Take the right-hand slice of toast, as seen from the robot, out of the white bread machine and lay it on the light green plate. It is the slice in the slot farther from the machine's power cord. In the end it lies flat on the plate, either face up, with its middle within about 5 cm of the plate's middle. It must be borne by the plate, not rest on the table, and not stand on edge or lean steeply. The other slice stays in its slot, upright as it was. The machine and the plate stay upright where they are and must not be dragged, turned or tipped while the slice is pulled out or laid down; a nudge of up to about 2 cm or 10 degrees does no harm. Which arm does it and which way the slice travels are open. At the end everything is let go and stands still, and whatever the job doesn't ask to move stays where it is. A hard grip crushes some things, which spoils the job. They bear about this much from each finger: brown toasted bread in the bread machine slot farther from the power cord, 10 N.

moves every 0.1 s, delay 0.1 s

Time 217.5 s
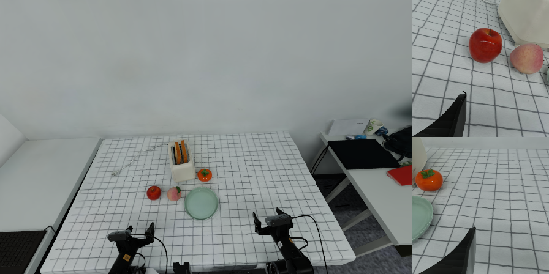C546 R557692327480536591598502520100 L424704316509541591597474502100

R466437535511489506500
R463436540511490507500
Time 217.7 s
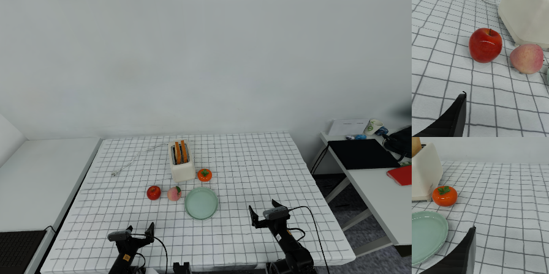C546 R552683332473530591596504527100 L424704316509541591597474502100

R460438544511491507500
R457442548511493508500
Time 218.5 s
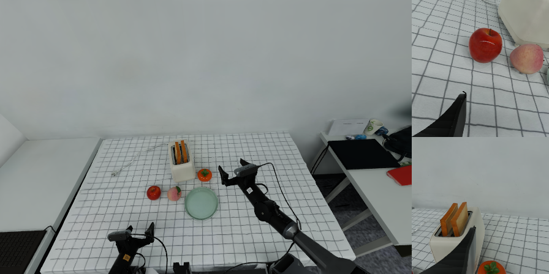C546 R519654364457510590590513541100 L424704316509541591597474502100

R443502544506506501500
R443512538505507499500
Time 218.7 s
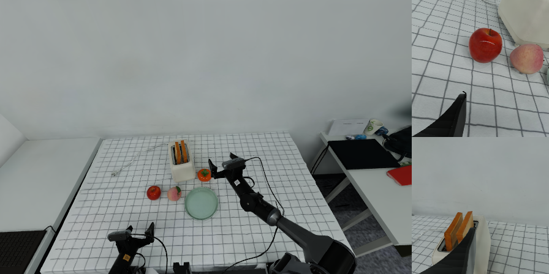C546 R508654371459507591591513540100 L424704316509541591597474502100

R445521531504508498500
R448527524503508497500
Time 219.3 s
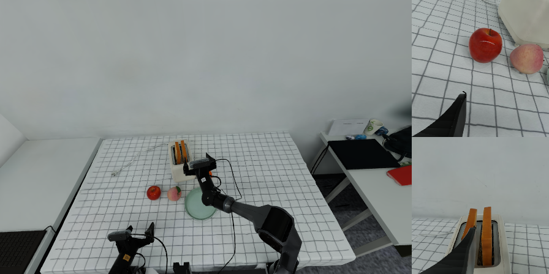C546 R481669383470506595595507530100 L424704316509541591597474502100

R474529501501507495500
R480524499501506496500
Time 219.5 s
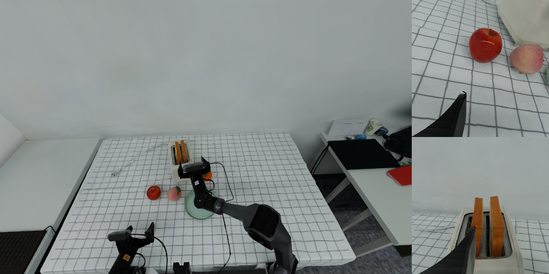C546 R475676383473507596596504527100 L424704316509541591597474502100

R486518499502505496500
R491511499502503497500
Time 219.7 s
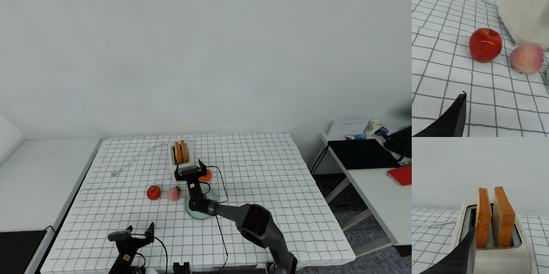C546 R472680382476508597597502524100 L424704316509541591597474502100

R496503500502502498500
hold
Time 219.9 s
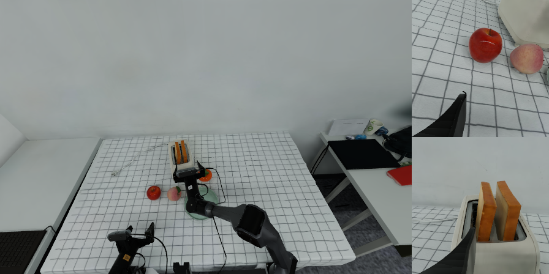C546 R470682382477508597597500523100 L424704316509541591597474502100

R500497501
R500498501
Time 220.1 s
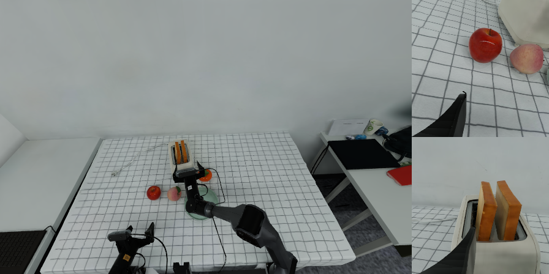C546 R470682382478508597597500523100 L424704316509541591597474502100

R499498500
hold
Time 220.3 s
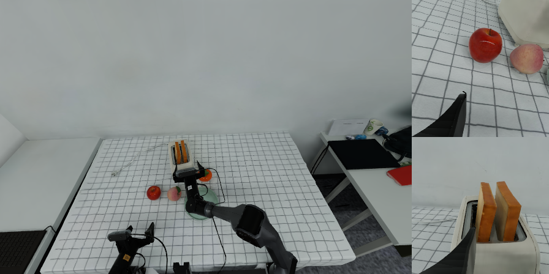C546 R470682382478507597598500522100 L424704316509541591597474502100

hold
hold
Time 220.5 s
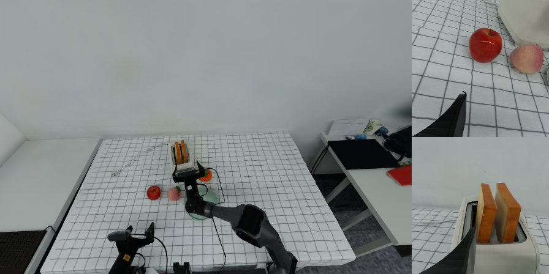C546 R470682382478507597598499522100 L424704316509541591597474502100

hold
hold
R499501505499500501477
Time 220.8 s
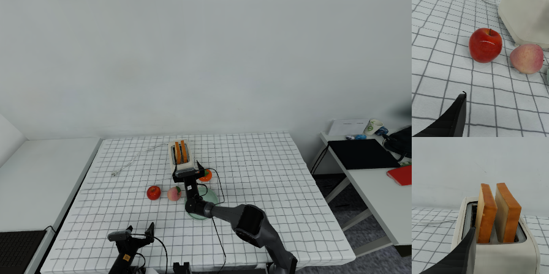C546 R470682382478507597598499522100 L424704316509541591597474502100

R498502510499500501477
R497506517499499503466
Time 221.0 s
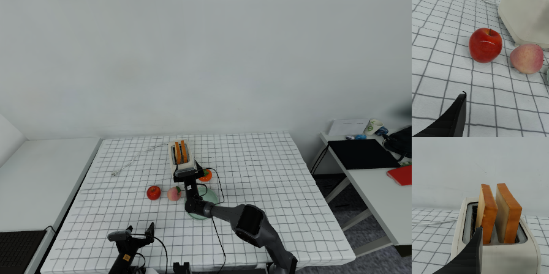C546 R470682382478506597598500522083 L424704316509541591597474502100

R496510522498498504475
R496512525498497504465
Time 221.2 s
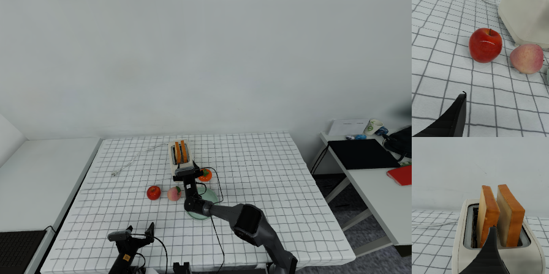C546 R469682385479506597598501521059 L424704316509541591597474502100

R495510524498496504476
R494507521499497502489
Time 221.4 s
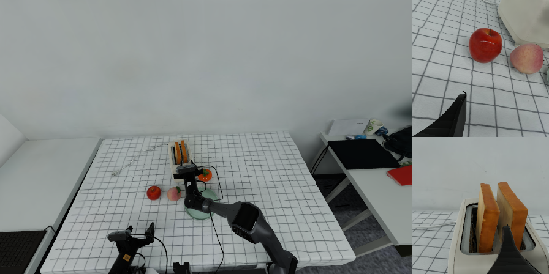C546 R469684389478507597598504522036 L424704316509541591597474502100

R494504519499497501500
R494503518
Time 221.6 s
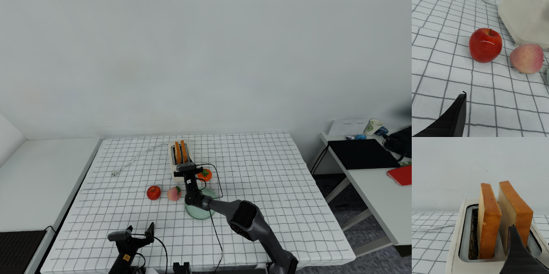C546 R468686392477507597597506522030 L424704316509541591597474502100

R495502518
R496502513
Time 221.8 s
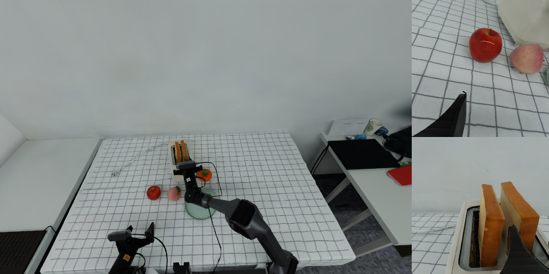C546 R467686395477507597597507523030 L424704316509541591597474502100

R497502511500498499492
R497501510500498499492
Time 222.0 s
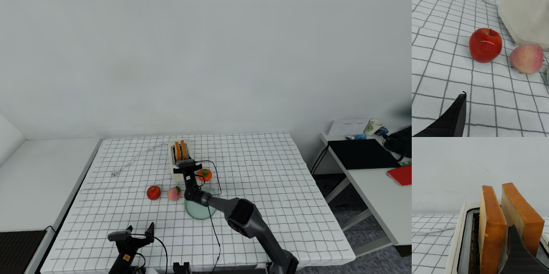C546 R466686397477507597597507523028 L424704316509541591597474502100

R497501511
R498501509
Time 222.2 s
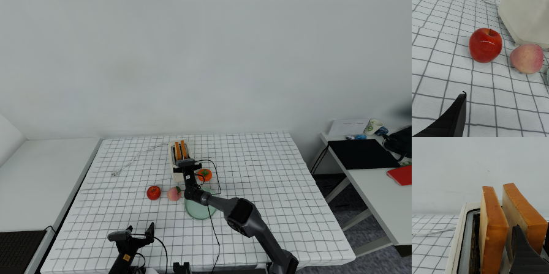C546 R466686398476507597597507523022 L424704316509541591597474502100

R498501509
R497502509
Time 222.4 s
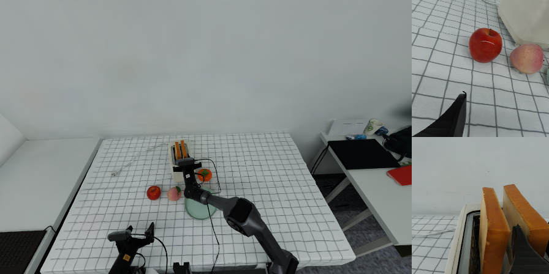C546 R466686399476507597597507523022 L424704316509541591597474502100

R497502510
R498501509
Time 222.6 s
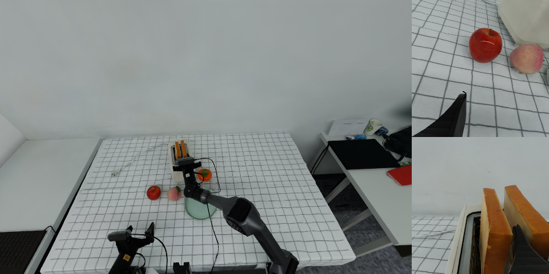C546 R465686401476506597597506523022 L424704316509541591597474502100

R499501506
R500501504
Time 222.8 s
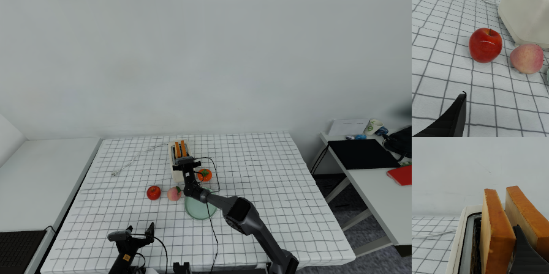C546 R465686402476506597597506524022 L424704316509541591597474502100

R500502503
R500502502
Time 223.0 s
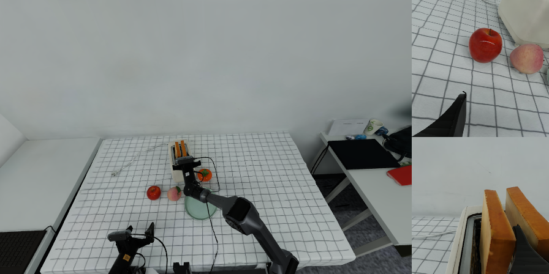C546 R465686402476506597597506524022 L424704316509541591597474502100

R500501502
hold
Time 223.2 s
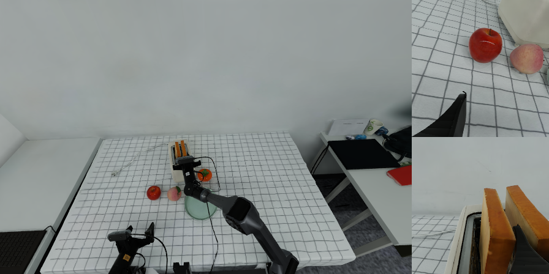C546 R465687402475507597597506524022 L424704316509541591597474502100

hold
hold
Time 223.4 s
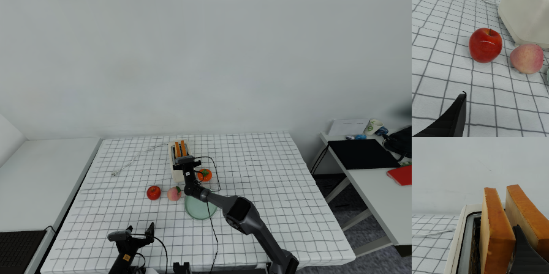C546 R465687402475507597597506524022 L424704316509541591597474502100

hold
R500499500500500500487
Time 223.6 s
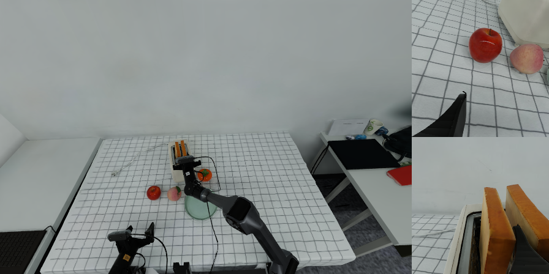C546 R465687402475508597597506525022 L424704316509541591597474502100

R500499500500500500487
R500500500500500500494
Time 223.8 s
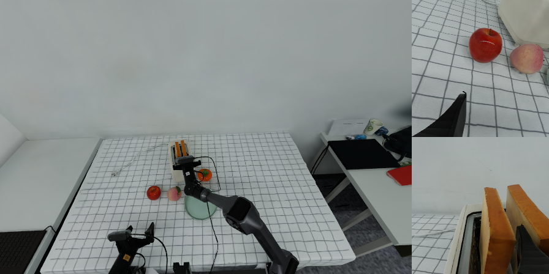C546 R465687402475507597597506525013 L424704316509541591597474502100

hold
hold
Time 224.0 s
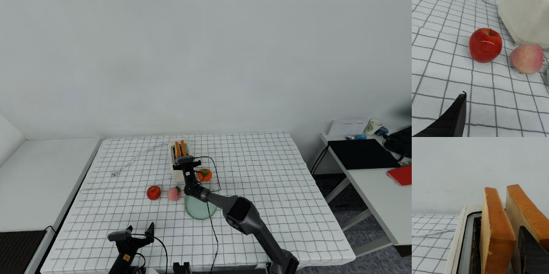C546 R465687402475508597597506525010 L424704316509541591597474502100

hold
R500492500
R500484500
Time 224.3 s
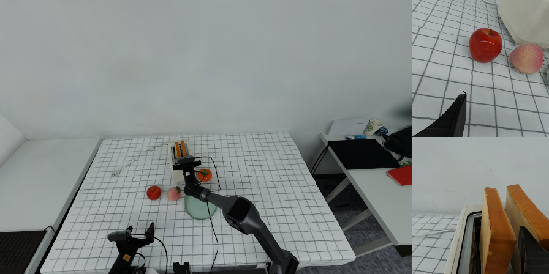C546 R465687402475508596597506525010 L424704316509541591597474502100

R500469500
R501456499
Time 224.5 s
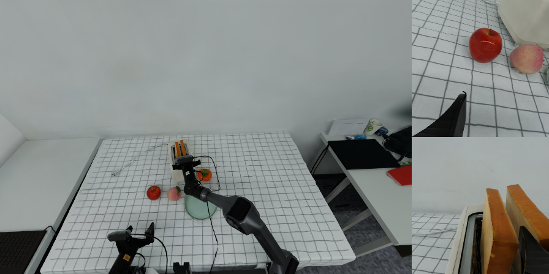C546 R464686403475508596597504525010 L424704316509541591597474502100

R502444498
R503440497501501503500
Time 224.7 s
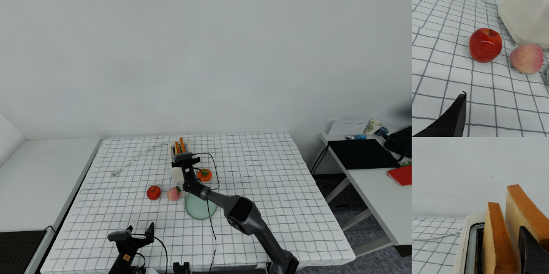C546 R464679403475508596597504525011 L424704316509541591597474502100

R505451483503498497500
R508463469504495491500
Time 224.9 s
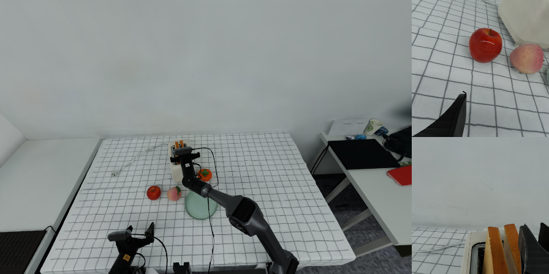C546 R465669403475506597597505524009 L424704316509541591597474502100

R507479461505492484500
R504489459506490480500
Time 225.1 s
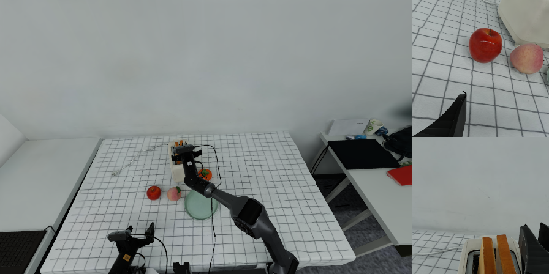C546 R468662399474505596597499526009 L424704316509541591597474502100

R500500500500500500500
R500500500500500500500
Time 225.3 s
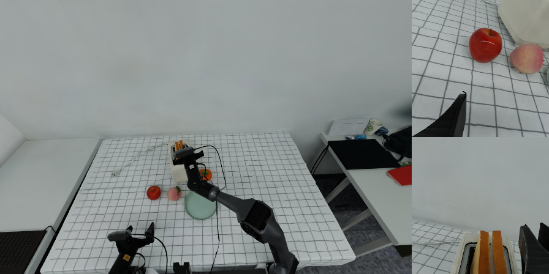C546 R469660393470505595595490530009 L424704316509541591597474502100

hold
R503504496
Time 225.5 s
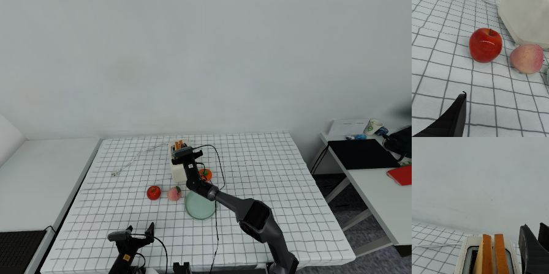C546 R468660394471504595595491530009 L424704316509541591597474502100

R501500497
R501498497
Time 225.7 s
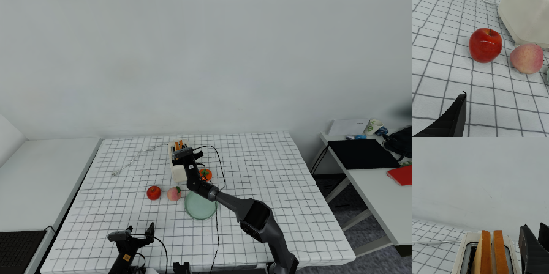C546 R468661394471505595595490530009 L424704316509541591597474502100

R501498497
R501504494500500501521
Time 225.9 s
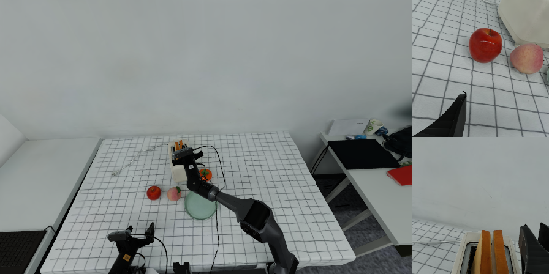C546 R468661394471505595595490530009 L424704316509541591597474502100

R502510492499500501521
R502520489498501503510
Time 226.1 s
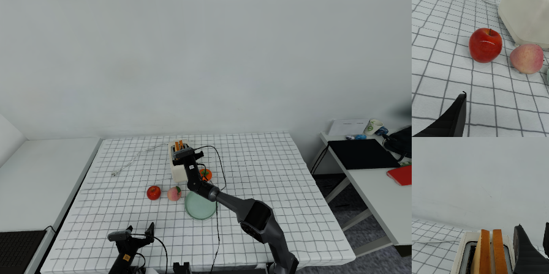C546 R469662393470506595595490530024 L424704316509541591597474502100

R502526486497502505500
R500533485495504507500
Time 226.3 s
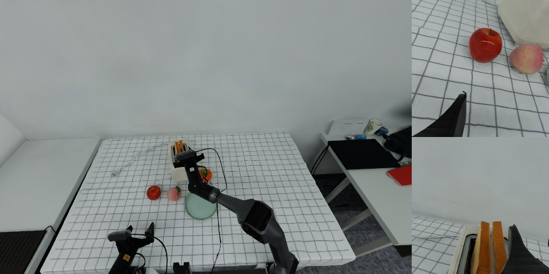C546 R469666392471507595595492530029 L424704316509541591597474502100

R499535486494504508500
R499528491496504507500
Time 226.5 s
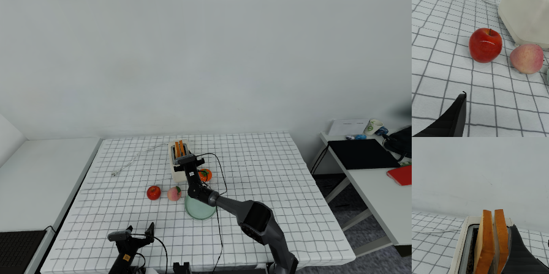C546 R469670389472509596596496529029 L424704316509541591597474502100

R499530496496503505500
R498529498496503504500
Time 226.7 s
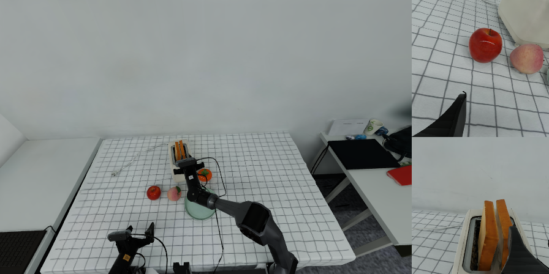C546 R469675388473510596596501527029 L424704316509541591597474502100

R498525499497503503500
R497522501498502502500
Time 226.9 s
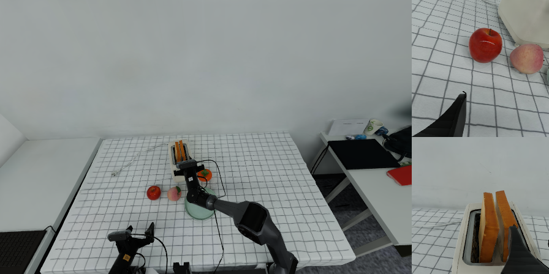C546 R469679388474512596597503526029 L424704316509541591597474502100

R498519503
R498516504
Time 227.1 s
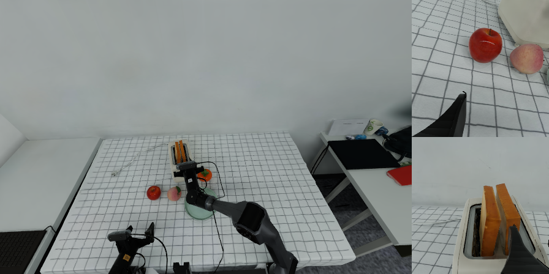C546 R469682388475513596597505525029 L424704316509541591597474502100

R498513504
R498508502
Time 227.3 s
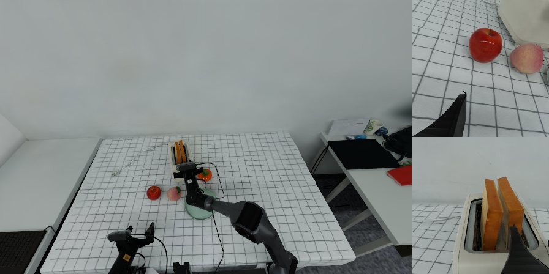C546 R468684388474514596597505525029 L424704316509541591597474502100

R499506505
R499504507
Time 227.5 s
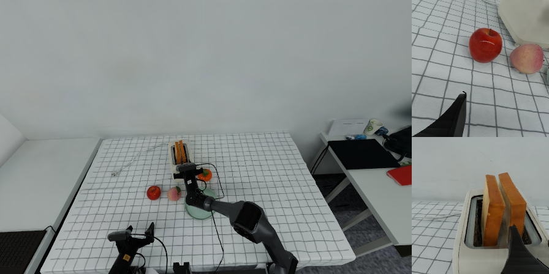C546 R468686388474514596597505526029 L424704316509541591597474502100

R499505508
R500504508
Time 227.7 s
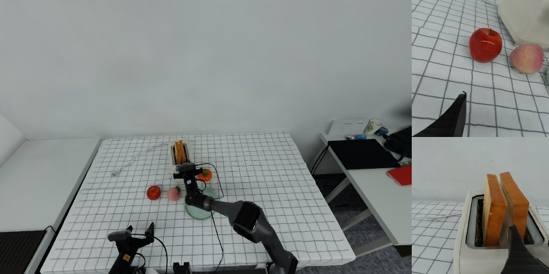C546 R467686389474514596597505526029 L424704316509541591597474502100

R501503506
R501502504
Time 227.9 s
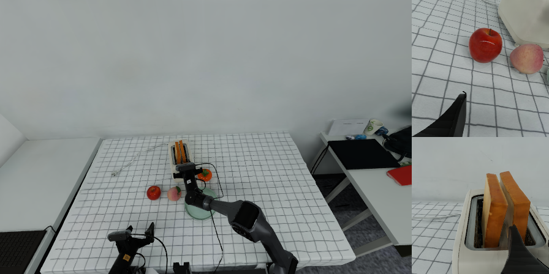C546 R467687390474514596597505525029 L424704316509541591597474502100

R501502503
R501502503
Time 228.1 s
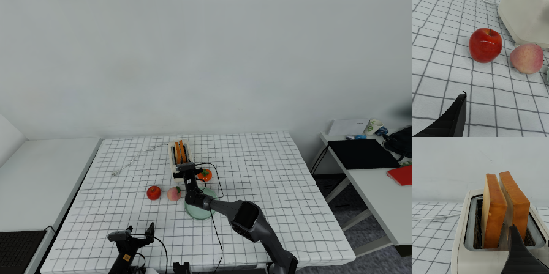C546 R467687390474513596597505525029 L424704316509541591597474502100

R501502503
R501501502
